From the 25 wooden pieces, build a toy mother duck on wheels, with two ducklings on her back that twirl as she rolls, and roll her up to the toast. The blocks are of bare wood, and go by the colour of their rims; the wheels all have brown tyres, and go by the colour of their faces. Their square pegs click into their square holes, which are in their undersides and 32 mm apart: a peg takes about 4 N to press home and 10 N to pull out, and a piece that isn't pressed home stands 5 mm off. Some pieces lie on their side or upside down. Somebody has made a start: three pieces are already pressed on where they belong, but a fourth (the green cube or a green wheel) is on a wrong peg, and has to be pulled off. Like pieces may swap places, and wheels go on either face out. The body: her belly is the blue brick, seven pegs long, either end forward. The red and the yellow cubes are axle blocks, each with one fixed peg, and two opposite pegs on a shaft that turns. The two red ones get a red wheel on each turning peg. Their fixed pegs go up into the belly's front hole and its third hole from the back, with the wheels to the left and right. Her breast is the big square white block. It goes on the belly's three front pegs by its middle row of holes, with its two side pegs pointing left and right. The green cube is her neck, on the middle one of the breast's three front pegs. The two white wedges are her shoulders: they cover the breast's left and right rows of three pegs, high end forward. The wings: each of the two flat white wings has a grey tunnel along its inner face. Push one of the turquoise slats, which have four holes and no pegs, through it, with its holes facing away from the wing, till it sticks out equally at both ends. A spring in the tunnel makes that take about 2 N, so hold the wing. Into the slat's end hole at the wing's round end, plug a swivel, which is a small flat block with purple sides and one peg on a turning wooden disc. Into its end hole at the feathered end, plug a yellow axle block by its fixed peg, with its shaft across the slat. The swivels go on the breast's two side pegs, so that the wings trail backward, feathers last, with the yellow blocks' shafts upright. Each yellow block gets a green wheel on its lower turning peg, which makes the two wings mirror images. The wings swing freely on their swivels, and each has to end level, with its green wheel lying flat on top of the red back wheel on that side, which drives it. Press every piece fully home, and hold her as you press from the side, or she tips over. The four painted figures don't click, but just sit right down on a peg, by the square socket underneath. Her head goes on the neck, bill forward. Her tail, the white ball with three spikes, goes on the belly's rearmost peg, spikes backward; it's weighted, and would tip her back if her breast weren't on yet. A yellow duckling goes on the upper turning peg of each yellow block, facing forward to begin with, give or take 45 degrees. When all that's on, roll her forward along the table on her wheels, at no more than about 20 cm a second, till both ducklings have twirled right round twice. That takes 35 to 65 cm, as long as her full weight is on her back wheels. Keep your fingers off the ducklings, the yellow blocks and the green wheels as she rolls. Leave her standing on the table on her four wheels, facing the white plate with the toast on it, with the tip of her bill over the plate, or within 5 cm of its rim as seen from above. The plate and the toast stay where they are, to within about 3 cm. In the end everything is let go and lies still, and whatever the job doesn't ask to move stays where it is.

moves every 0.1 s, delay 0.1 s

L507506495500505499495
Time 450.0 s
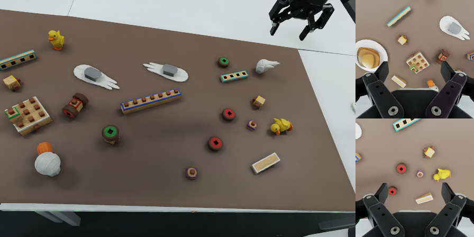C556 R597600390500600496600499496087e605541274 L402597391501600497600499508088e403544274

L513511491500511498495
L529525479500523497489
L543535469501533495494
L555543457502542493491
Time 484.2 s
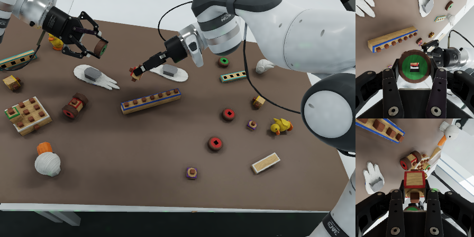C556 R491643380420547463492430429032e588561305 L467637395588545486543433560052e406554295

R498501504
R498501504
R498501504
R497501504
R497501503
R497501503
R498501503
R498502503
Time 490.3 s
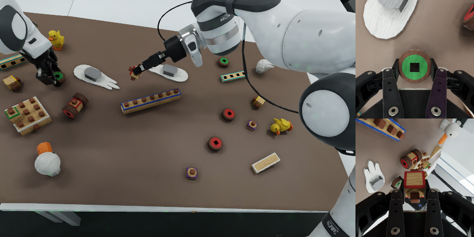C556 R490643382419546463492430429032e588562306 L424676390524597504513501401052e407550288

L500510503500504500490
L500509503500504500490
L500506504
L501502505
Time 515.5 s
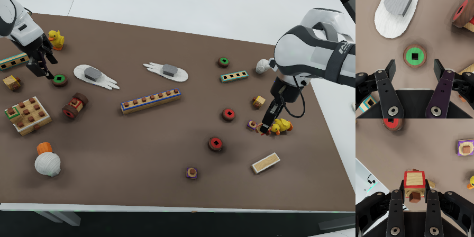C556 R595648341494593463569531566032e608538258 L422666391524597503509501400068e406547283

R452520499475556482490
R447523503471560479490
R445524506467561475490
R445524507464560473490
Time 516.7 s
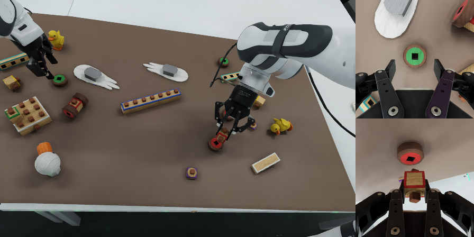C556 R565661338470571436586492450032e601545285 L422666391524597503509501400068e406547283

R495515505496501497490
R495512506497501497490
R495509506497501498490
R495507506497501498490
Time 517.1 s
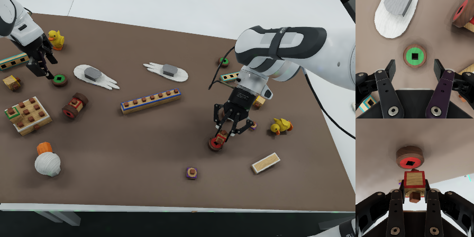C556 R565663338470570436586491450032e601546287 L422666391524597503509501400068e406547283

R495507506497501498490
R495507506497501498490
R495506505497500498490
R496505504
R498502502
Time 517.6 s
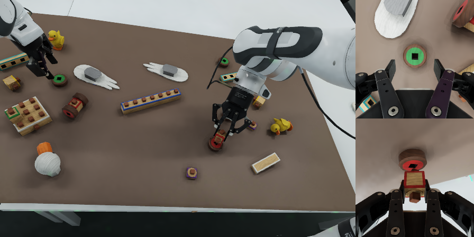C556 R564665340470570435586489449032e600547289 L422666391524597503509501400068e406547283

hold
R501497498
R502496497
R502496497
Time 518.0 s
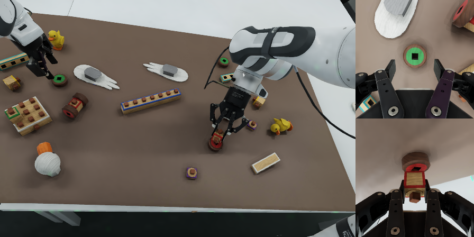C556 R563666340471569434586488450032e599548291 L422666391524597503509501400068e406547283

R502497498
R502497498
R502498498
R502498498
R502498499
R502498498
R502498498
R502498498
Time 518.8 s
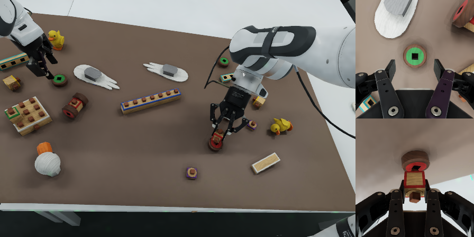C556 R563665340471569434586488450032e600548290 L422666391524597503509501400068e406547283

R502499498
R503500498
R503501498
R502502498
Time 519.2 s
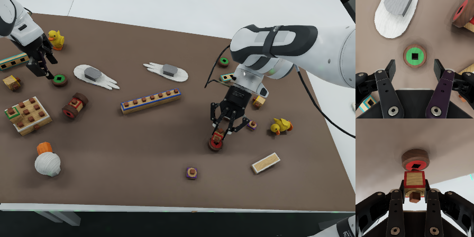C556 R564665340471569434586488450032e600548290 L422666391524597503509501400068e406547283

R502502498
hold
hold
hold
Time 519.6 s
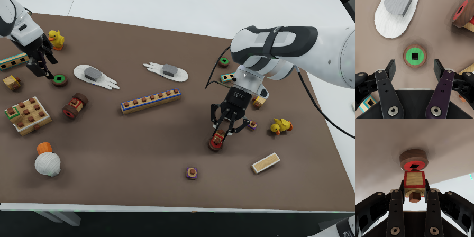C556 R564665339471569433586488450032e600547290 L422666391524597503509501400068e406547283

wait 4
R501502501501496501490
R501502501501492502490
R500503501502488504490
R499503501501485504490
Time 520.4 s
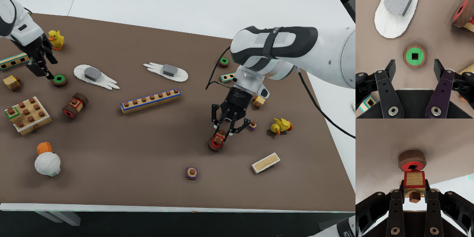C556 R565665339473569433588489454032e600547290 L422666391524597503509501400068e406547283

R498503502501485505490
R497503503500485505490
R497505504499489504490
R496507504498492502490
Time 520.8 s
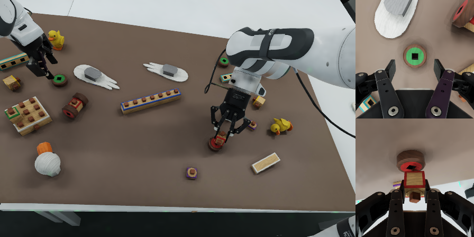C556 R565666338479570432593494464032e599547290 L422666391524597503509501400068e406547283

R496509505497495502490
R496511505497496501490
R496511506497496501490
R496509506497497501490
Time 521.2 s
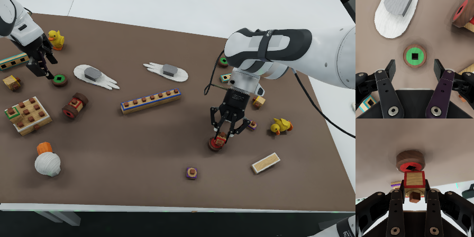C556 R566666337480570432594494466032e599548290 L422666391524597503509501400068e406547283

R495508507498497501490
R495508507498497501490
R495508507498497501490
R495508507498497501490
R496507506498497501490
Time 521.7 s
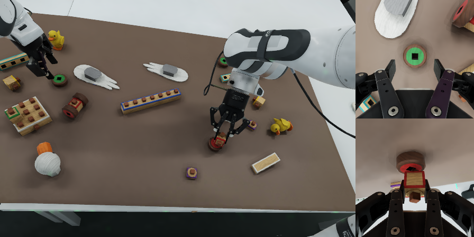C556 R565667338480570431594494467032e599548291 L422666391524597503509501400068e406547283

R497507505
R498507503
R499506501
R499506501
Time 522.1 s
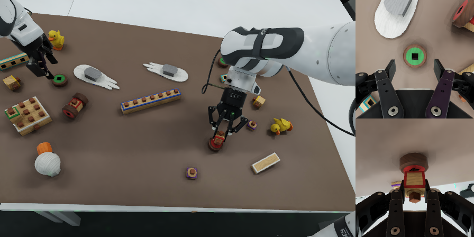C556 R565667339481568429595494469032e598550293 L422666391524597503509501400068e406547283

R499506504504501499490
R499506507507501499490
R499506507511501498490
R499507507514501498490
